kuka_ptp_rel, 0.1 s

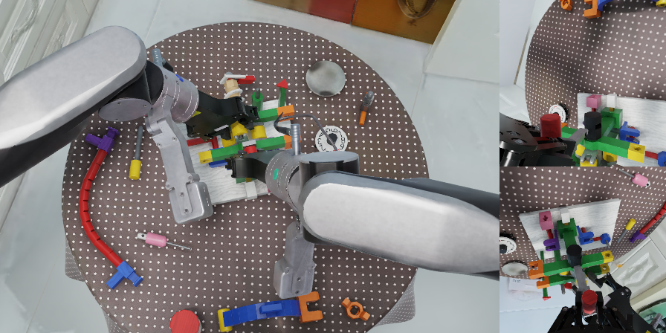R joints 90 36 -93 -112 -34 -16 61, 428 10 209, 43 33 -84, -26 94 23, 16. L joints -85 35 94 -82 10 -26 -51, 490 38 160, 14 -47 -87, -24 84 -49, 32. Camera 123 -6 1075, 32 2 -95, 6 -100 0

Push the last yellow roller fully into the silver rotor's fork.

R: GRIP(0.0)
L: PTP_REL {A1 0.24, A2 -0.31, A3 0.09, A4 0.29, A5 0.26, A6 0.09, A7 0.28}
L: GRIP(31.3)
